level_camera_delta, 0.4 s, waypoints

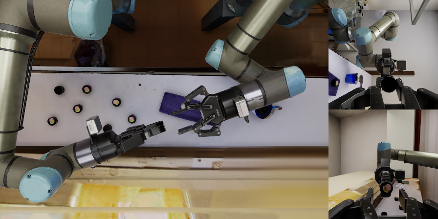R 31 630 -168, -94 -1 -35, -35 0 94, 48. L -32 631 -189, 94 0 35, 0 -100 0, 29. Camera 848, -1 98 -21, 100 1 0

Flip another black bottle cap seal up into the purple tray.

R486500497500500500501 L513499505500500500471
